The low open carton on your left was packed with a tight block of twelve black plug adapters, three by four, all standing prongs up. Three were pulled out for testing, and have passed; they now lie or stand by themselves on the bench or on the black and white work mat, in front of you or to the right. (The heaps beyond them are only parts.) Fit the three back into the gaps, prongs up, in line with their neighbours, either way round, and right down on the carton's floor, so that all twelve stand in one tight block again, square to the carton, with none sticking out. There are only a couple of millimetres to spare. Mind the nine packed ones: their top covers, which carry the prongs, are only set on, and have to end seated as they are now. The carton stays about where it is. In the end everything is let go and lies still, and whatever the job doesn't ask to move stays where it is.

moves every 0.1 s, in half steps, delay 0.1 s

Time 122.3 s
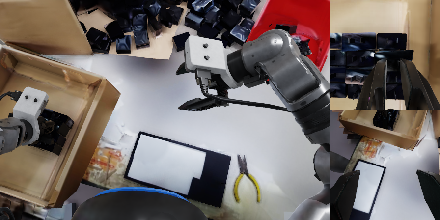C570 R508614303424565494495503600066e564590265 L433664297512589543596501472014e422606242

L498518500
L500518500
L500514500
L500514498
L500514500
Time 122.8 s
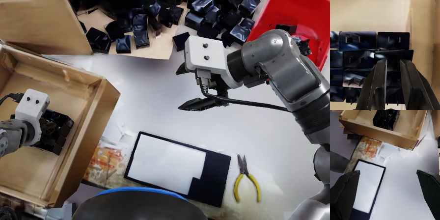C570 R508614303424565494495503600066e564590265 L432667297512589543596501472014e422607242

L500512500
L500510498
L500506500
L502504500
L502504500
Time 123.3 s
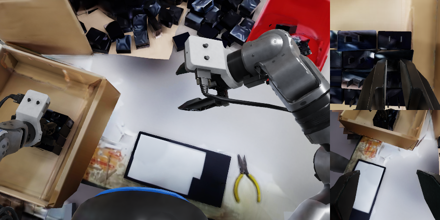C570 R508614303424565494495503600066e564590265 L432668297511589543596501472014e422608242

L502504500
L502504500
L502506500
L502504500
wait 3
L500500500500502502514
L500502500498500502513
